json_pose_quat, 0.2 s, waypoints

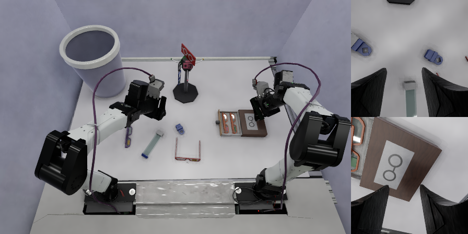R 321 -356 83, 30 13 -95, 41 -91 0, 49. L 331 110 123, 56 -50 -66, -53 -83 18, 54. Camera -112 42 851, 49 0 -87, -1 -100 0
{"right": {"position": [0.321, -0.356, 0.083], "rotation": [0.035, -0.965, -0.204, -0.162], "gripper": 0.049}, "left": {"position": [0.331, 0.110, 0.123], "rotation": [0.192, 0.883, -0.220, 0.367], "gripper": 0.054}}

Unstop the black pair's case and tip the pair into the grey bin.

{"right": {"rotation": [0.036, -0.965, -0.205, -0.161], "gripper": 0.050}, "left": {"position": [0.370, 0.136, 0.102], "rotation": [0.118, 0.928, -0.108, 0.336]}}
